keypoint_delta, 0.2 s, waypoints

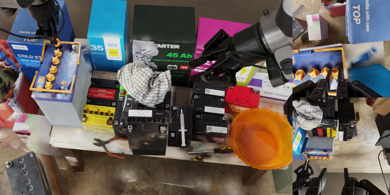R 109 616 420, -74 67 1, -1 0 -100, 36. L -295 799 670, 1 100 -2, 20 2 98, 15. Camera 1049, -1 87 49, 100 1 0

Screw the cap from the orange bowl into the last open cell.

R500500500500500505500500496 L509508498494498492501500520
